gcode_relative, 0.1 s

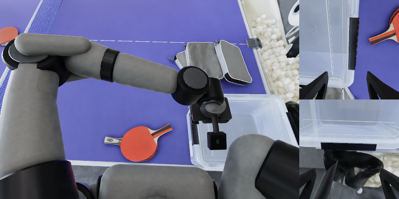R 226 -526 283, 0 1 -100, 100 7 0, 89. L 217 -155 281, 1 -8 -100, -6 99 -8, 53. Camera 49 12 775, 42 2 -91, 4 -100 0

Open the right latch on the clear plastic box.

T1 G91 G1 X0.0 Y0.0 Z0.0 A0.0 B0.0 C0.0 S87.3
T2 G91 G1 X0.4 Y-0.3 Z-2.0 A0.0 B0.0 C0.0 S52.8
